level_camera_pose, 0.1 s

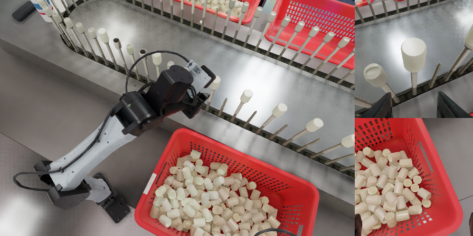R 287 630 -131, 35 87 35, 68 2 -73, 98. L 70 576 321, 62 57 54, 66 0 -75, 42. Camera 937, 0 92 38, 100 0 0
R572657217535587535568502427098 L517644330562557554566500425042

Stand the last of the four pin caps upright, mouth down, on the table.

L519647331561559554566501425043
